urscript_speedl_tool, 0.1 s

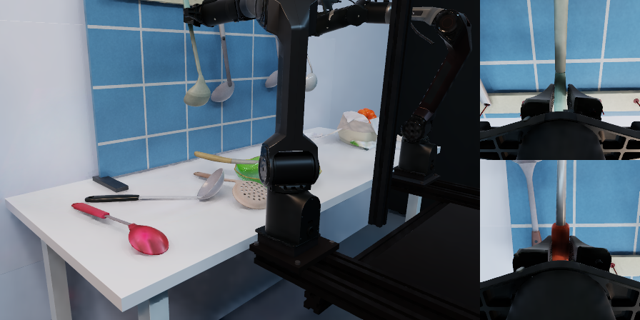R 195 -64 1365, -69 23 69, -71 -1 -71, 18. L -134 -85 1136, -70 9 71, -71 -2 -70, 19. Camera 358, 0 27 96, 100 -1 0

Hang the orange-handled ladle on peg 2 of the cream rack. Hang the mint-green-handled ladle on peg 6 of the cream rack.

speedl(in_tool([0.005, 0.006, 0.009, -0.03, 0.01, 0.02]), a=5) # right
rq_move(255) # right
speedl(in_tool([0.008, -0.010, 0.030, 0.00, 0.00, 0.00]), a=5) # left
rq_move(255) # left
